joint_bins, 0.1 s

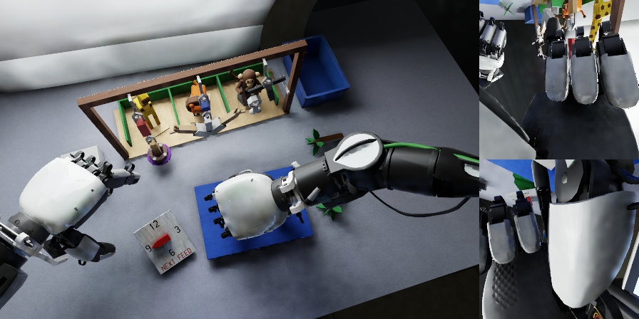R joints -32 -73 65 -96 34 -17, 361 -24 35, 0 0 -100, 2 -100 0, 41, tips 22 106 81, 26 43 89, 23 74 8, 41 72 -2, 58 70 -13. L joints 66 -48 61 7 -57 38, 389 193 92, -16 -68 -72, 86 -45 23, 98, tips 30 -136 69, 33 -13 82, 15 -76 6, 30 -74 -6, 46 -72 -18. Camera 225 27 636, 36 -7 -93, -20 -98 0

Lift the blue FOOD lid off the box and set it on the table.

128 128 128 128 128 128 93 128 128 128 128 128 128 128 128 128 128 128 128 128 128 128 128 128 128 128 128 128 255 128 128 128 128 128 128 128 128 128 128 128 128 128 128 128
